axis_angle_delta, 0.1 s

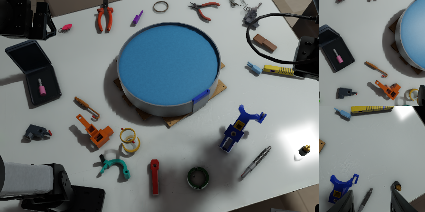R 279 -227 230, 30 -4 -95, -19 -98 -2, 39. L 274 343 322, 47 0 -88, 0 -100 1, 98. Camera -88 -1 737, 46 12 -88, 13 -99 -7

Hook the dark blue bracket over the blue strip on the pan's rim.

right position: -0.6 2.3 -2.7; rotation: -0.28 -0.03 -0.96 8.4; gripper: 3.8
